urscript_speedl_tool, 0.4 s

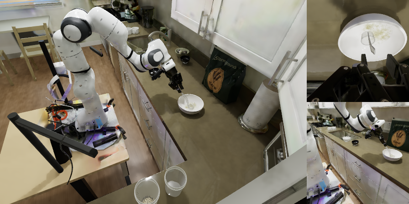R 176 669 829, 51 82 -27, 48 -1 87, 38. Camera 1013, 0 69 73, 100 0 0

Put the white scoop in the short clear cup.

speedl(in_tool([0.001, 0.000, 0.070, 0.00, 0.00, -0.01]), a=5)
rq_move(144)
